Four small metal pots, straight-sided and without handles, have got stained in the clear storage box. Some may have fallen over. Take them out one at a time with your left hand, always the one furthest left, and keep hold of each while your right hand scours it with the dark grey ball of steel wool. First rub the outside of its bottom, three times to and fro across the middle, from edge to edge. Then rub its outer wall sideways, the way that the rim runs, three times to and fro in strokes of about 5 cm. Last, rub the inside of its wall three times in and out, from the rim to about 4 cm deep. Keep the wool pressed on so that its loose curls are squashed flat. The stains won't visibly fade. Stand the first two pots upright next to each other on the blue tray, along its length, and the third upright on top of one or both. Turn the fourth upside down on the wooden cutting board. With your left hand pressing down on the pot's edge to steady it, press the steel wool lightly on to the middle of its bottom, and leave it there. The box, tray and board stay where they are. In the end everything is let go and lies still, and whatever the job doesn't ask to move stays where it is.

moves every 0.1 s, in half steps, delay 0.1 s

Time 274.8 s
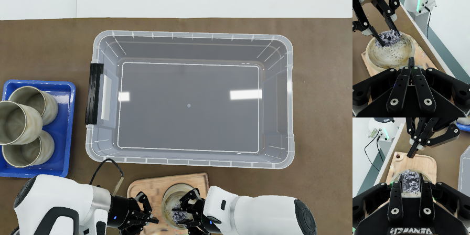C584 R494680201432571482475500597032e607580133 L480682197568565465455499411000e396582122

hold
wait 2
R510500503 L517504507
R520500509 L536508514
R525504513 L544522517
R530508513 L545532518
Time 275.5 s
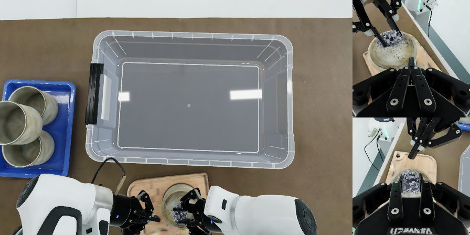C584 R494680202432571482475500597032e607580133 L482683198567566466455500411000e396582123

R523506509 L535526511
R517510503 L526524506496500495500
R512514500 L521522503497500494500
R507520500 L516516500500500493500
R506522501 L514512499501500491500
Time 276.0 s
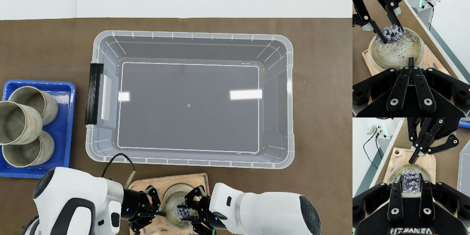C584 R497682203432571483475500597032e607580134 L485688200566567465455498411000e398581130

R504520505 L514506499501500491500
R503520506 L513504498501498491500
R502522508 L513504498501498491500
R500520507 L513504498501498491500
R500520507 L513504498501498491500
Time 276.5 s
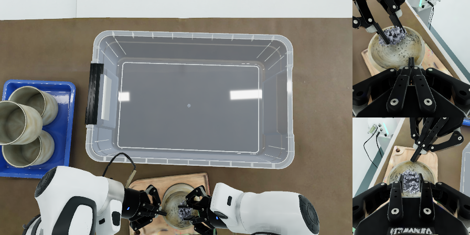C584 R498686202431570482475500597032e606580135 L485689200566566465454498411000e398581132

R500520507 L513504498501498491500
R500518507 L509504496501498494500
R500516507 L505504496
R501516505 L499504495
R501516505 L497504494
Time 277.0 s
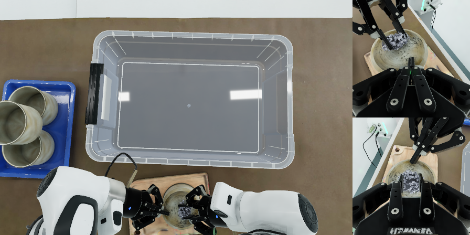C584 R498686202431570482475500597032e605580135 L488689200568564466455500411000e398581132

R501516505 L494504494
R501516505 L494504494
R501516505 L494504494
R501516505 L494504494
R501516505 L494504494
R501516505 L494504494
R501516505 L494504494
R501516505 L494504494
R501516505 L494504494
R501516505 L494504494
R503506502500498496534 L494504494
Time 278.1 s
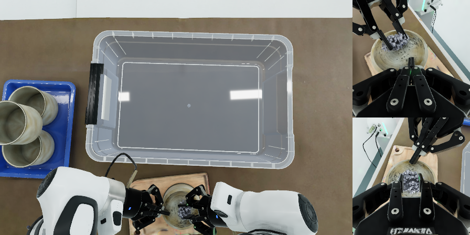C584 R498686202431570482475500597032e605580135 L488689200569564466455500411000e398581133

R503494499500498496534 L494504494
R503492499500498496534 L494504494
R504490500500498496528 L494504494
R506480501500500496516 L493498496
R511468502 L490490497
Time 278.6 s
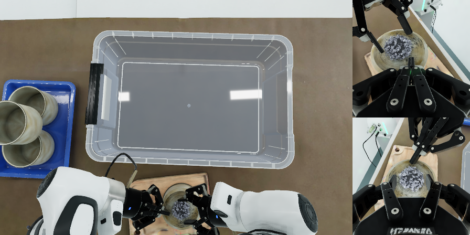C584 R498687202431570482475500597066e605580135 L488689200569564466455500411000e398581132

R517444503 L484468500499502502540
R522418506 L477448503499502502540
R528386503 L468416507499502502540
R536364498 L463386508501502503540
R541362494 L460374509501502505533
